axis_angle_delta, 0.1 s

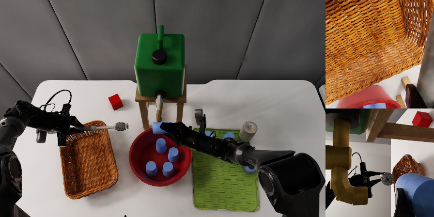R 359 0 193, 43 88 -19, -1 -20 -98, 37. L 370 309 150, 23 -43 -87, 97 5 23, 14. Camera -6 -23 896, 54 4 -84, 5 -100 -2

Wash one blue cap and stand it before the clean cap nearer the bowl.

right rotation: -0.76 0.15 0.63 0.1; gripper: 0.0
left position: -0.9 3.4 1.2; rotation: 0.37 -0.89 0.25 4.0; gripper: 0.0
